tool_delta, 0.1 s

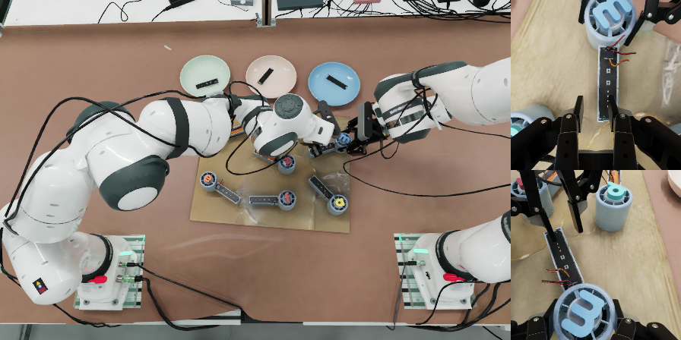R 279 999 460, -61 78 8, 11 -1 99, 60. L 182 974 440, 35 93 13, 34 0 -94, 31. Camera 1037, -3 94 34, 100 3 0

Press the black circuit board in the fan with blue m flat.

R495498505501500500460 L496498504499500502499
